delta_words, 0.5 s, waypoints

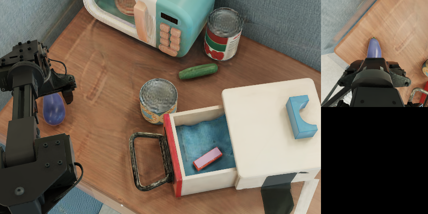R -185 789 387, 0 100 3, 96 -1 28, 48. Camera 853, 0 90 43, 100 0 0

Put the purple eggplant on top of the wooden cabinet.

R left 1 down 41 near 1 tipnear 1 open 1
